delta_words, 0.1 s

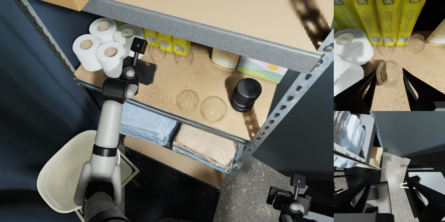R 378 961 137, 15 83 54, 96 0 -28, 89. L -113 662 533, 33 57 75, 92 1 -40, 59. Base. Camera 743, -6 88 46, 100 7 0

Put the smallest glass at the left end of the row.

R right 0 tipaway 0 close 1 L left 42 up 1 near 19 ccw 1 close 3 B500500500
